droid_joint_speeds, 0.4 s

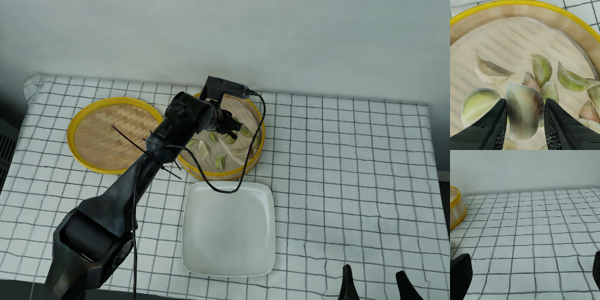R joints -1 -1 4 -1 17 4, 180 -288 155, 96 1 -26, 0 -100 -6, 99. L joints -25 131 -120 0 55 -10, 513 51 123, 42 -16 -89, -28 -96 3, 28. Camera 169 0 773, 38 4 -93, 9 -100 -1

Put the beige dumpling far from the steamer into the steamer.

[0.00, 0.00, 0.00, 0.00, 0.00, 0.00, 0.00, 0.09, 0.48, -0.74, -0.07, 0.12, 0.27, 0.77]
